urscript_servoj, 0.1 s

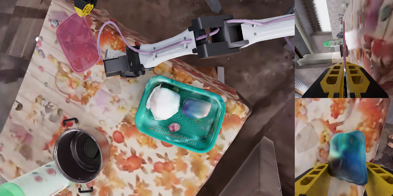R joints 132 156 137 -41 10 21, -402 256 -196, -20 48 -85, 94 33 -4, 58. L joints 121 127 40 79 -63 84, -332 493 -127, -100 -7 -7, 7 -1 -100, 2. Camera -211 -134 696, -28 27 -92, 47 -80 -38
servoj([2.3073, 2.7145, 2.3870, -0.7186, 0.1741, 0.3591]) # right
rq_move(98) # right
servoj([2.1157, 2.2095, 0.6936, 1.3734, -1.0964, 1.4616]) # left
rq_move(249) # left

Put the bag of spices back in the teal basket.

servoj([2.3069, 2.7138, 2.3928, -0.7262, 0.1695, 0.3621]) # right
rq_move(123) # right
rq_move(255) # left
